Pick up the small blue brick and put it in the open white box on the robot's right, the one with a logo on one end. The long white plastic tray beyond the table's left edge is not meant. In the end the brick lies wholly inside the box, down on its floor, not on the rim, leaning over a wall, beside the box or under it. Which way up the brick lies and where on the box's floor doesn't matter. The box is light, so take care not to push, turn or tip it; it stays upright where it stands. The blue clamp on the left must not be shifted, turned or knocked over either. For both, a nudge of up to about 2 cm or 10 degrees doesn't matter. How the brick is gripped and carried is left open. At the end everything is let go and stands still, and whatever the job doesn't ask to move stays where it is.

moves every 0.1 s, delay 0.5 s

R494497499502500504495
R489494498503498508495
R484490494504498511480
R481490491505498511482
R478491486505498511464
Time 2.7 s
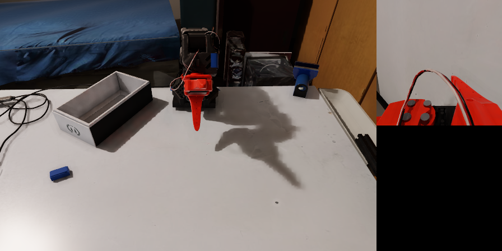C540 R503576338499578437492563578114

R475492483506497511474
R470493481508497511462
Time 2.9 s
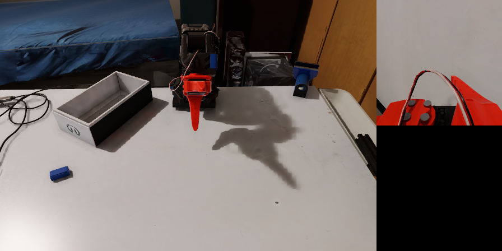C540 R500575337494581442488557581107

R466494479508497510474
R461498478508497509474
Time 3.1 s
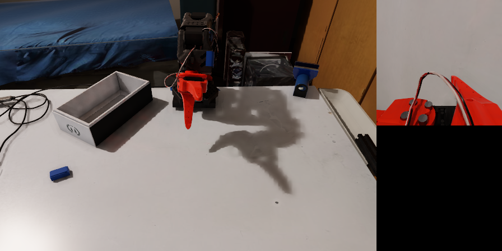C540 R497574336490583444484554583095

R456500478508496508486
R452503483509496507492
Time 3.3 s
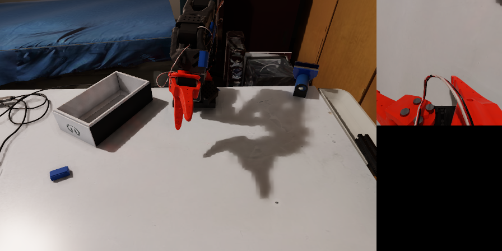C540 R492572333485585449478547585071

R450506487509496506500
R450510494510496505500
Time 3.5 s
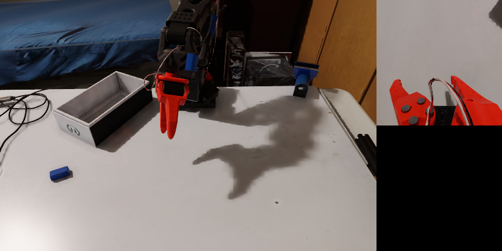C540 R485572328480587455473540588049

R451511499509496504500
R458512506508496503500
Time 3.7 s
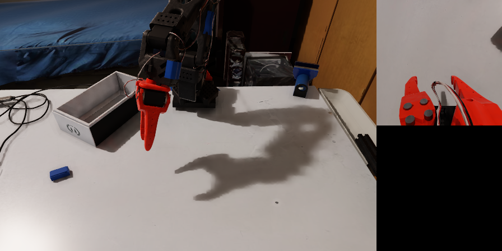C540 R476572324477589460469532589037

R463512509507496503500
R473509509505497501500
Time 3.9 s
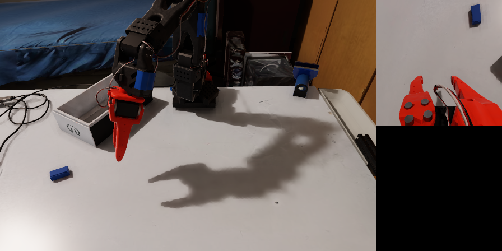C540 R465574320473590465465525590036

R481507509504498501500
R491503505502498501500
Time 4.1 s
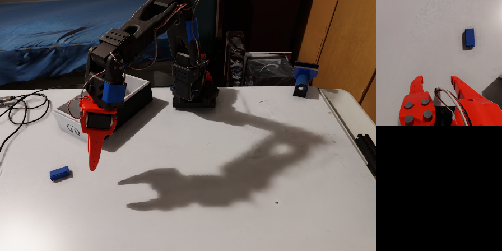C540 R455577320472592471462517591036

R497500502
R499498500
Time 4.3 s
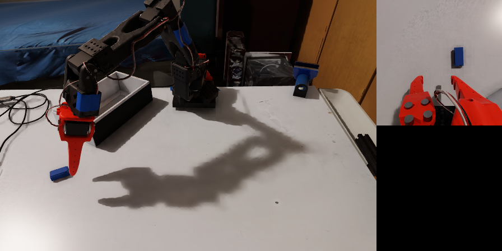C540 R447580322471593476459511591036

hold
R500499502
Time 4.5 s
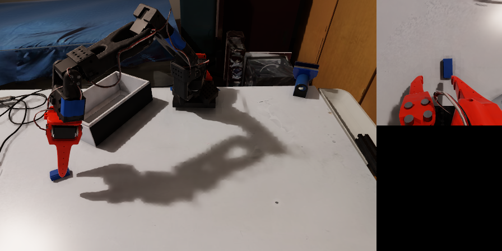C540 R443582323471593478458509590036

hold
hold
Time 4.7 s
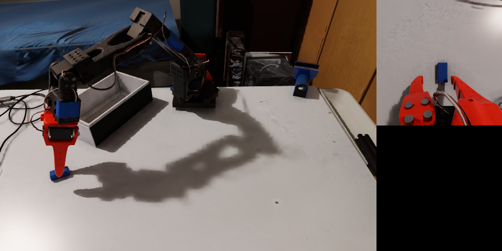C540 R442582324471593478459509591036

hold
R498504501
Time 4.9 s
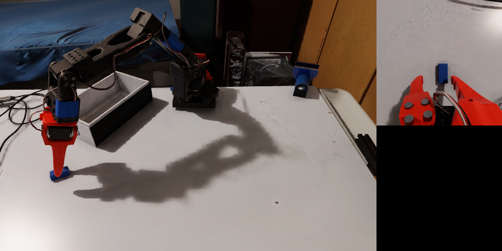C540 R442582323471593478458508591036

R496509501
R496512500
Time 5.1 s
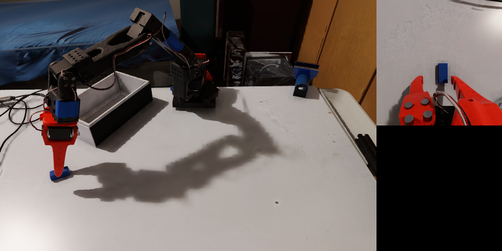C540 R442582324471593478458508590036

R496511498
R497507498
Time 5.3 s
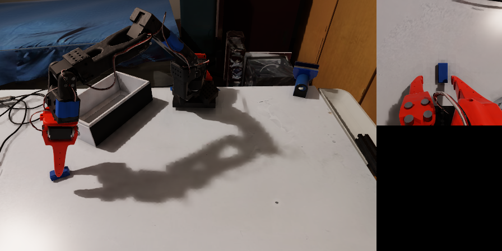C540 R442582324471593478458508590036

R498505498
R498504498
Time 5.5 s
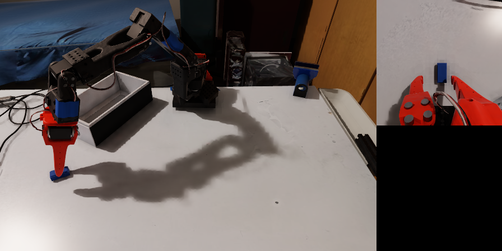C540 R442584325473594480458507590036

R499502499
R499500499499500501464
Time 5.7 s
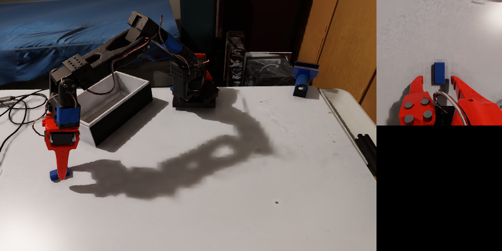C540 R442587324473594480458507590036

R499501499499500501464
R499500499499500501478
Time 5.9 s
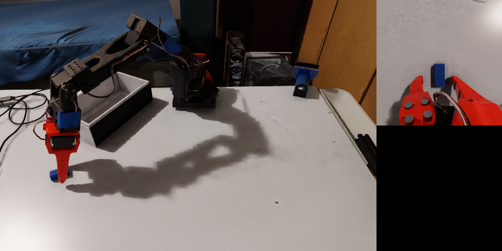C540 R441588324473594480458507590036

R499500498499500501486
R499496498499500501486
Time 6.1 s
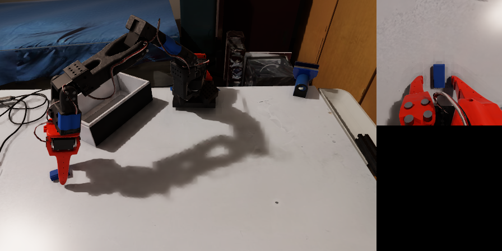C540 R441588324473594480458507590036

R500491497499500500486
R501483498
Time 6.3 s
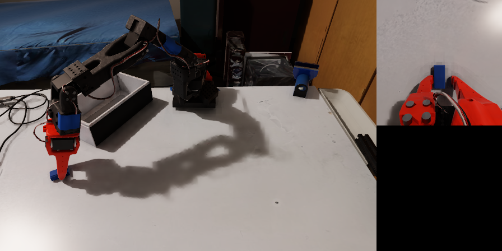C540 R441588324472594479458507590015

R501476498
R500476498
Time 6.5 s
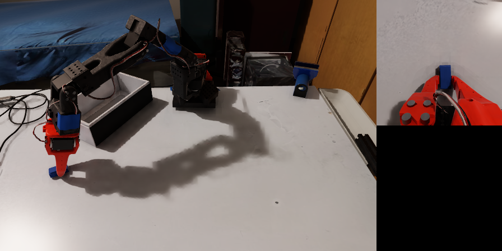C540 R441588324471593479458508590015

R500479499
R500487498
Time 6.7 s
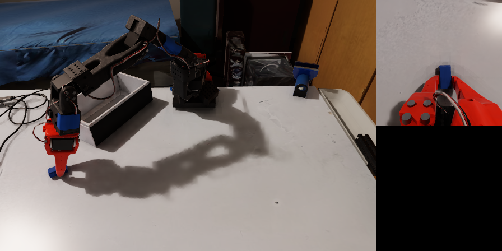C540 R441588324472594479458507590015

R500494498
hold
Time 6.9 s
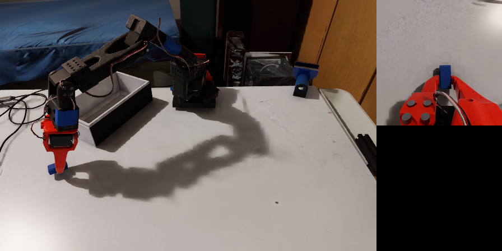C540 R441583324472594480458507590015

hold
hold
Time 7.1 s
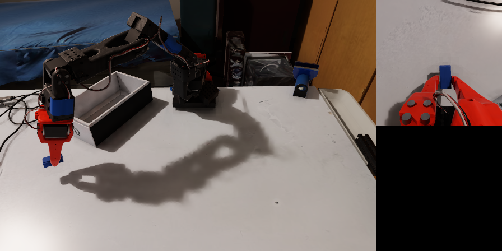C540 R441579324473594480458507590015

R500492509500503499490
R498484520501506499490
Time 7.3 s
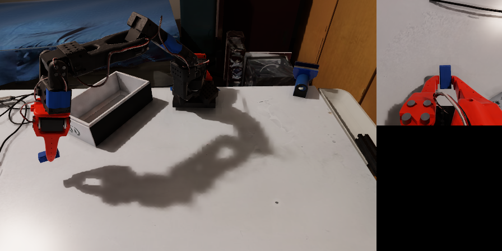C540 R441577323471593479458508590015

R498481537503511497490
R501483547504514495490
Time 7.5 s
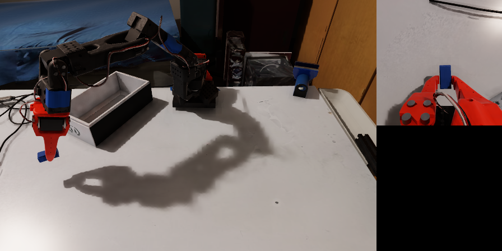C540 R441577323471593479458508590015

R506490554504517493490
R512498558504518492490
R517508555503518492490
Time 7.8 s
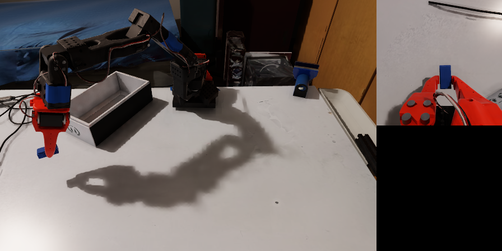C540 R440572329470593481464508593015

R520515550502518493490
R519523538501514494490
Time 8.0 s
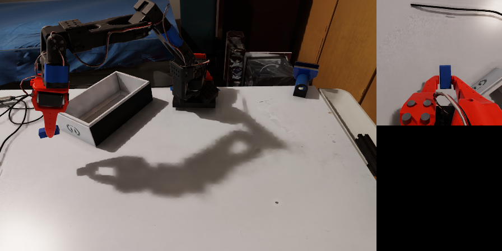C540 R439569337471594484472507596015

R517528527501511495490
R512528516500507496490
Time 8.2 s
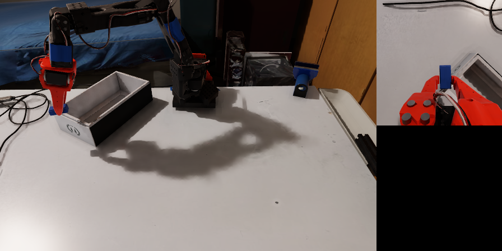C540 R443569352476597492489505599015

R507526509500503499490
R504520504
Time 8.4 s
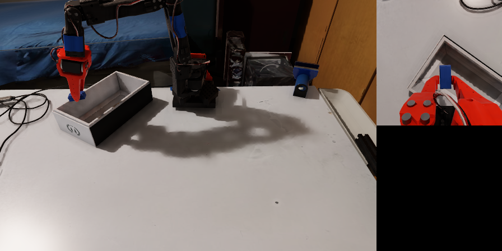C540 R446571361480598496500504600015

R503516502
R501508501
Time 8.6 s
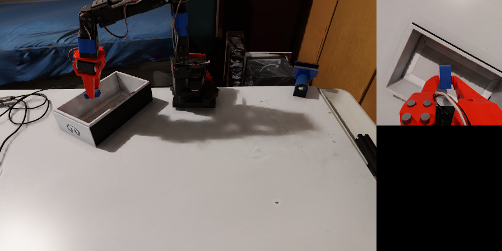C540 R449577366483599498509503600015

R502503501
hold
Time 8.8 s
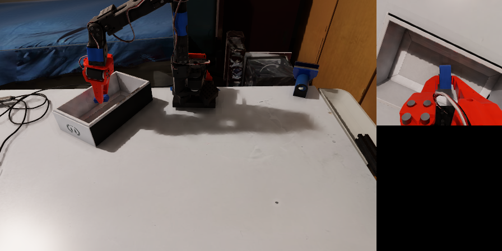C540 R450582368481598498511504599015

hold
R500501501500501500514
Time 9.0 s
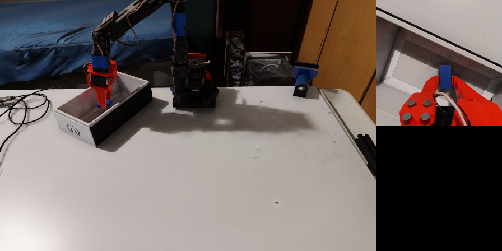C540 R450585369482598499511504599015

R500501501500501500514
R501497502500501500512
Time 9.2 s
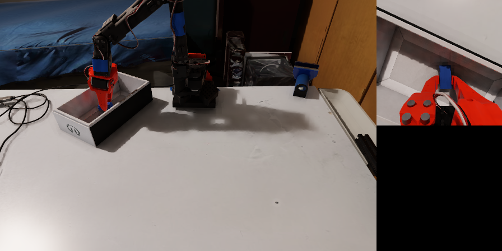C540 R451585369483598499511503599015

R501494502
R501484502
R501474501
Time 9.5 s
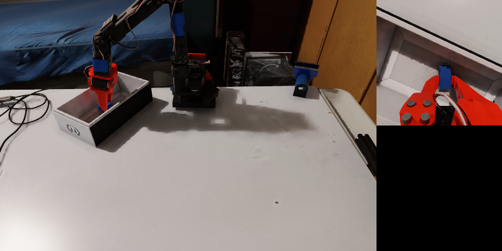C540 R451585369483598499511503599016

R500467500
R500464500
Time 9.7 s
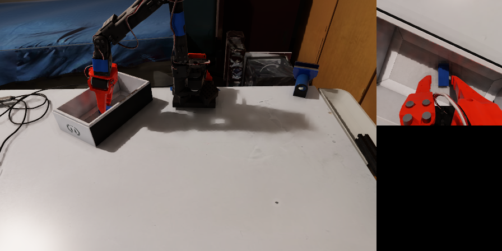C540 R451585369483598499512503599027

R500472500
R500481500
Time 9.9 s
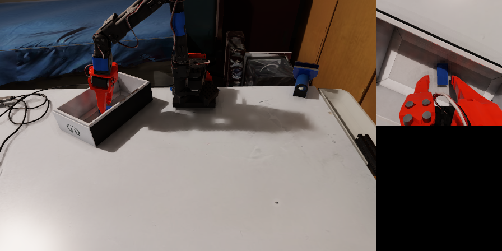C540 R452583369485599499512503599028

R500490500
R499495500
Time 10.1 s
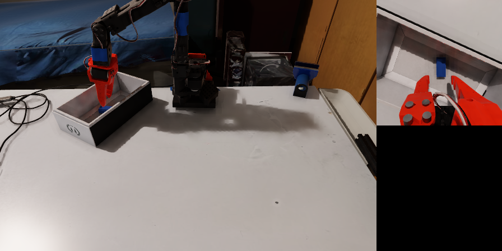C540 R452577369485599499512503599028

hold
hold
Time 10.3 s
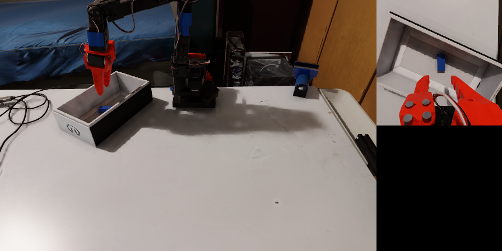C540 R452570369485599499512503599028

hold
hold
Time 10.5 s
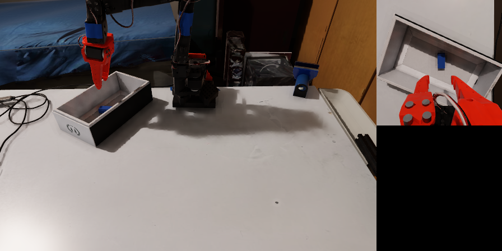C540 R452568369484599499512503599028

hold
hold
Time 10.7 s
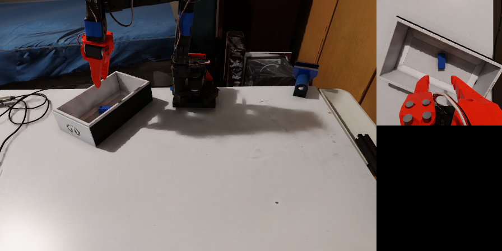C540 R452568369484599499512503599028

hold
hold
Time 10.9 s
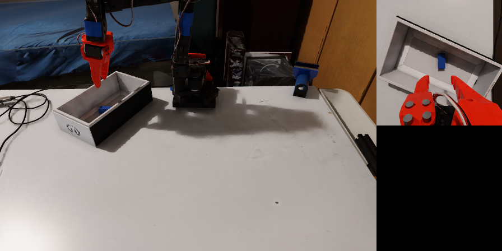C540 R452568369484599499512503599028

hold
hold
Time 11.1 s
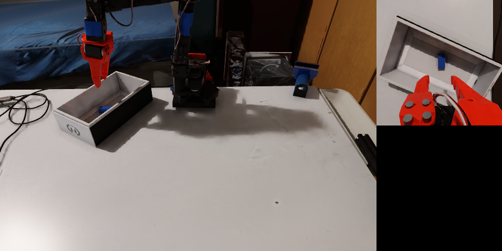C540 R452568369484599499512503599028

hold
hold
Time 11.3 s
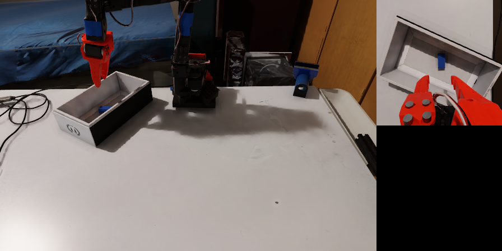C540 R452568369484599499512503599028

hold
hold
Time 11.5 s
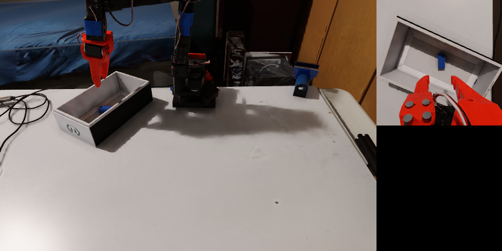C540 R452568369484599499512503599028

done
